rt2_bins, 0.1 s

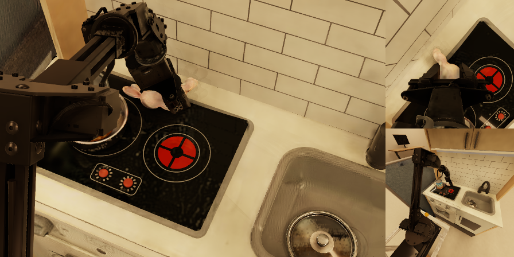R 435 78 30, 18 -21 -96, -74 -67 1, 31. Camera 21 -141 629, 51 24 -82, 42 -91 0

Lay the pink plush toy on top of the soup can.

0 127 126 132 128 129 129 136
